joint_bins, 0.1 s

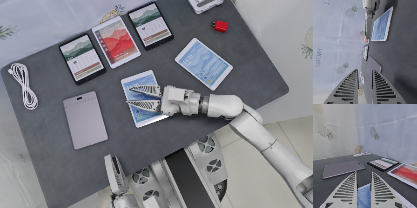R joints -74 -15 -19 -79 10 -3 40, 362 63 63, 55 81 -21, 83 -56 0, 39. L joints 132 27 17 -135 72 30 1, 183 205 96, 98 -1 -22, -22 -12 -97, 39. Base. Camera 169 55 774, 18 -8 -98, -41 -91 0

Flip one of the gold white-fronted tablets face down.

126 127 128 124 127 124 126 85 131 128 128 130 124 123 134 84 128 128 128
